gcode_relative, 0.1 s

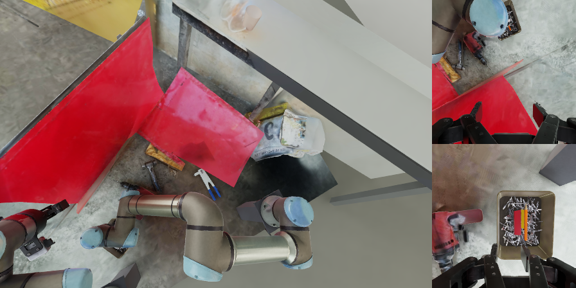R 265 353 219, 0 0 -100, -50 86 0, 39. L 395 409 636, 28 1 -96, -11 99 -2, 77. Camera 228 62 1422, 20 -32 -93, -43 -88 21

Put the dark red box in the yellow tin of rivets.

M2
